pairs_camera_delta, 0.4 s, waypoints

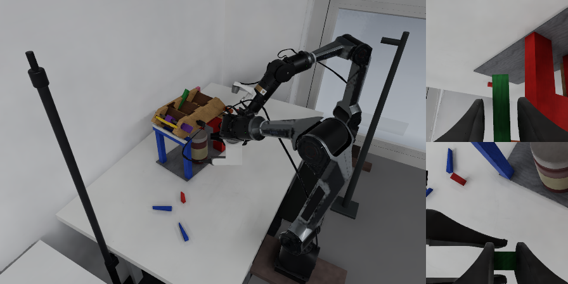R 77 -51 985, -58 76 29, 11 -28 95, 14. L 74 -10 986, 12 10 99, -99 2 12, 23. Camera 775, 0 -78 -63

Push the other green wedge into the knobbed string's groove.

R: position x=+0 y=-2 z=-2 rotation rx=-0.3 ry=-0.2 rz=+0.2 grip=-14 | L: position x=-6 y=-6 z=-49 rotation rx=+0.0 ry=-0.1 rz=+0.3 grip=+1
